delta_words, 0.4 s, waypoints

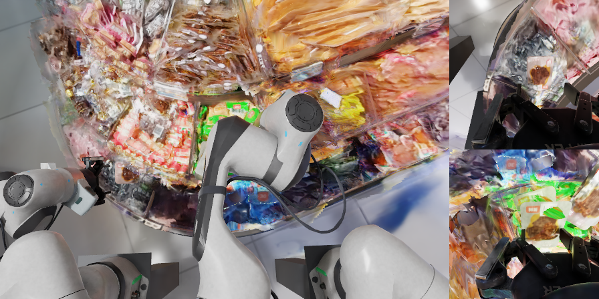R 79 858 285, -16 97 19, -98 -14 -12, 65. L -366 1038 209, 22 94 26, -4 -26 96, 78. Camera 1852, 0 96 28, 100 0 0

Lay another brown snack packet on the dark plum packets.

R right 72 up 54 near 80 tipnear 8 ccw 7 tipright 2 close 1 L right 0 tipaway 0 close 1
